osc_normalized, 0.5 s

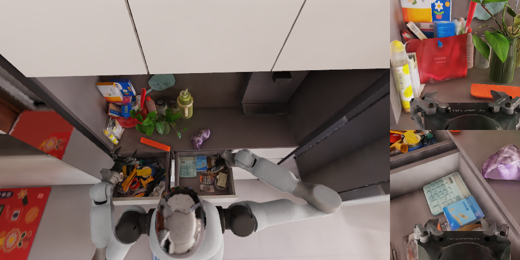R 331 -138 222, 22 53 -82, 91 -42 -2, 81. L 421 353 302, 93 -24 -27, -24 -97 2, 102. Camera -25 -36 1327, 48 -2 -88, -4 -100 0

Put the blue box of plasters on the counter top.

[0.063, 0.124, -0.129, -0.079, 0.035, -0.743, -0.61, 0.000, 0.000, 0.000, 0.000, 0.000, 0.000, -1.00]
